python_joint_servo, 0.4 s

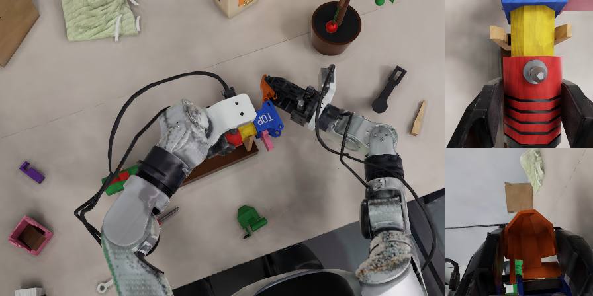R joints -30 -25 -15 44 94 59 13, 394 -141 93, 78 62 -7, -7 -2 -100, 39. L joints -83 22 -71 31 -33 49 -55, 331 -35 87, 3 -40 -91, -100 -7 0, 41. Camera 66 65 940, 28 -10 -96, -33 -94 0
right.servo_j([-0.522, -0.440, -0.261, 0.774, 1.648, 1.037, 0.224])
right.gripper.move(0.039)
left.servo_j([-1.452, 0.389, -1.245, 0.536, -0.582, 0.848, -0.967])
left.gripper.move(0.041)

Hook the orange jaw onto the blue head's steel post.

right.servo_j([-0.498, -0.438, -0.270, 0.742, 1.666, 1.046, 0.203])
right.gripper.move(0.000)
left.gripper.move(0.000)
